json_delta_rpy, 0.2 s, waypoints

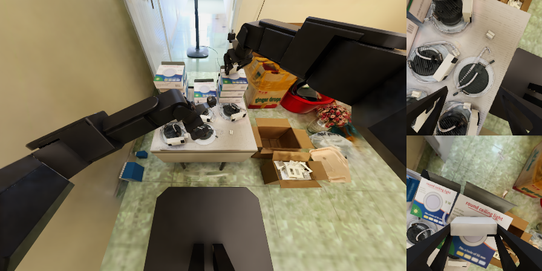R 799 -119 137, 31 14 -94, 43 -90 0, 71. L 494 41 73, 17 -38 -91, -91 -40 0, 98. Base. Camera 221 27 463, 51 0 -86, 0 -100 0

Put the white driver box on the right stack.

{"right": {"grip": 0.65}, "left": {"position": {"x": 1.3, "y": 0.9, "z": -1.6}, "rotation": {"roll": 0.3, "pitch": 0.2, "yaw": 0.2}, "grip": 1.00}}
